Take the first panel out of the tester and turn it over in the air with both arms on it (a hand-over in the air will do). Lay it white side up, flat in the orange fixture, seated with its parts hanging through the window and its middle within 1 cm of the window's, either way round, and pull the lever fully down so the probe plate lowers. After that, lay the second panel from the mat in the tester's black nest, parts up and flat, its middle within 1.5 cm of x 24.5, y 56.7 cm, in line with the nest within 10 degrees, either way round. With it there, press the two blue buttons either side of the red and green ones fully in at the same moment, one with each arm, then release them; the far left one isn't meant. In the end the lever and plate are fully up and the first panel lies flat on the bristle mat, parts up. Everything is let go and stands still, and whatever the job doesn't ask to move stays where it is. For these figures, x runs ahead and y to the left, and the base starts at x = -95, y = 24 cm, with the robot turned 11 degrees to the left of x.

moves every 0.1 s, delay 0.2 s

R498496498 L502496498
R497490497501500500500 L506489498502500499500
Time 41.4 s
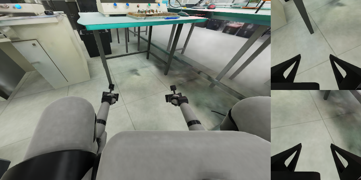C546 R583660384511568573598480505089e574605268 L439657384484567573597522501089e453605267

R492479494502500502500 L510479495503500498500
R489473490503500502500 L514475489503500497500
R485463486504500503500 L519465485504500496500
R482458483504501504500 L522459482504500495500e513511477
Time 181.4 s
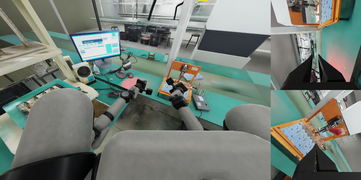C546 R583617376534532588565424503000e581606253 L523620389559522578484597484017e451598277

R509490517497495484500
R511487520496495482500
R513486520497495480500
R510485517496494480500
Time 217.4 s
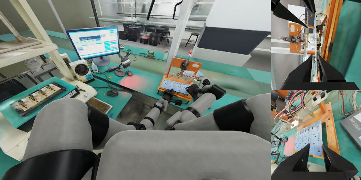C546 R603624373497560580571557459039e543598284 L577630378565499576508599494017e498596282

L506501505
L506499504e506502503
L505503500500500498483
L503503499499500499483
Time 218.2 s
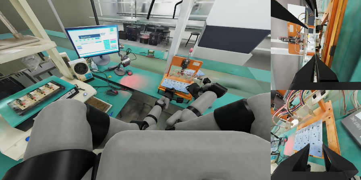C546 R606625370497561579570558459039e546601282 L582630378566499575509599493002e504597281

L502500498
L502500499
L502500499
L502500499
L502500499
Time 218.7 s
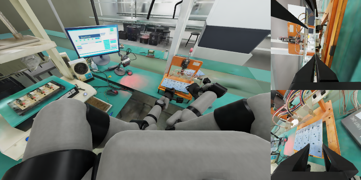C546 R606625370497561579571558459039e546601282 L582630378566499575509599494002e504596281

L502499499
L502500498
L502500498
L502501498
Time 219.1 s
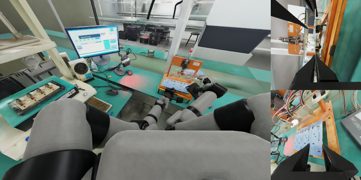C546 R606625370497561580571557459039e546601282 L582630378566499575509599494002e504596281

L502501498
L502500498
L502501497e497497502
L503500498e497496502
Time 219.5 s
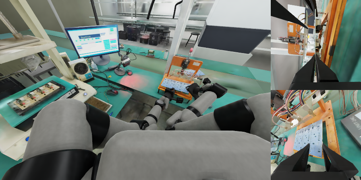C546 R606625370497561580571557459039e546601282 L582630378566499575509599493002e504596281

L502499499
hold
hold
R502499499
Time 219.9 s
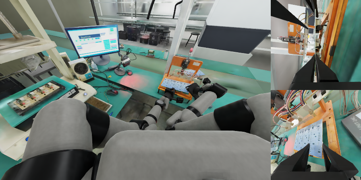C546 R606625370497560580571558459039e546601282 L582630377566499575510599493002e504596281

R504500498
R507499496
R511499494
R517495491 L501498500
R520493489 L499496501
R522486488 L499493501501499501498e493501500
R523481487 L498489502502499502498e492503499
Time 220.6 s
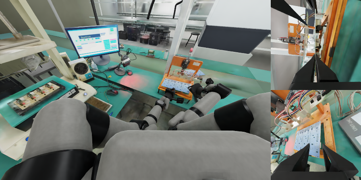C546 R610624368496559580570559460039e550601281 L583630377567499575509599493002e503596281

R524479488 L494490502506500505498
R524478488 L489487506509500506498
R518484491 L480490506507502506498
R513488493 L471487508505503504498
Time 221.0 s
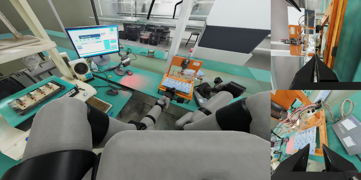C546 R618618364496560580570559460039e557601281 L582628377567499574504600497002e500598280

R506494496 L463489508503504502498
R503497497 L462493505501505501498
R501499498 L464493506501503500498
R501501498 L464495504500503500498
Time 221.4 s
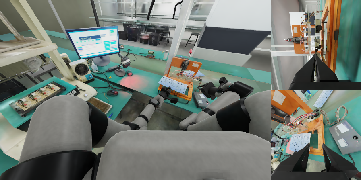C546 R618613365496559580571558460039e559599282 L569624381570498571500600504002e490597282

R501501498 L463495501499503499498
R502501498 L460492502499503499498
R502501498 L473497501
R502501498 L474497497497500498498
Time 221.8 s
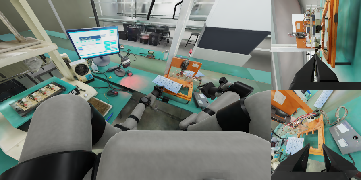C546 R618614365496559580571558460039e559599282 L556622382574497567500600504002e480601280

R501500498 L470492494494499495498
R502500498 L464489494494499494498
R501500498 L462496491491498494498
R501500498 L463495487489497493498
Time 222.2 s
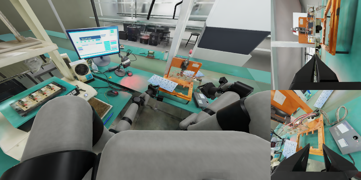C546 R618614365496559580571558460039e559599282 L545620381574498567504600499002e473604275

R501500498 L468492487490497492498
R502501498 L467493488490497492498
R502501498 L465493487488496491498
R502501497 L469492489490496492498
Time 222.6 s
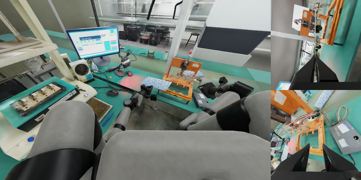C546 R618613365496559581571559461039e559599282 L531617377571501570514598485002e468608265

R502501497 L470494488490497492498
R502501498 L466495488489496491498
R502501498 L468494491492496492498
R502501498 L470496490490496492498
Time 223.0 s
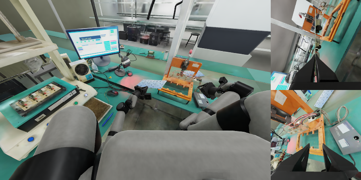C546 R618613365496559581571559461039e559599282 L519615373569503573527592471002e465610255

R502501497 L467496488488495490498
R502501497 L472494491492496492498e491498482
R502500498 L474498490491497492498e490498483
R502500498 L469498489489496490498
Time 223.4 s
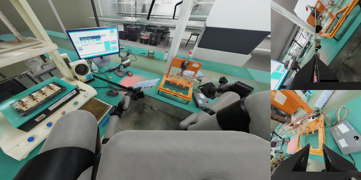C546 R618613365496559581571559461039e559599282 L508613370565505576538584461002e464611248

R502500498 L474494492493496492498
R501501498 L476499490491496491498
R501501498 L471498488489496488498
R502501498 L463498488488494487498
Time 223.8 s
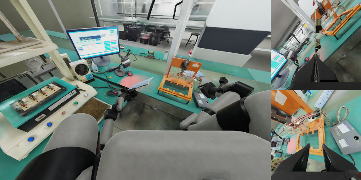C546 R618613365496559581571559461039e559599282 L497613367562508578551572453002e461611241

R502500498 L466501488487495486498
R502500498 L469500487487495485498
R502501498 L467500487488495486498
R502501498 L469500488489495485498e502497486
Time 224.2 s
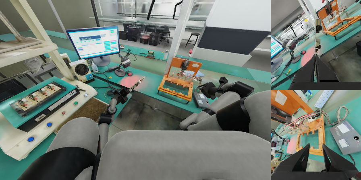C546 R618613365495559581571559461039e559599282 L484613363558511581566551445002e462610234

R502501498 L469501489489494485498e502497488
R502501498 L471502489489494486498
R502501498 L472502489489495486498
L472502489489495484498
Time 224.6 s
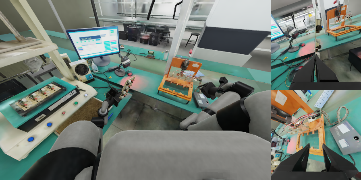C546 R618613365496559581571559461039e559599282 L471615359554513583579526445002e463610229

L472502490490494484498
L473503490490494485498
L474504490490495485498e502498499
L474503490491495484498
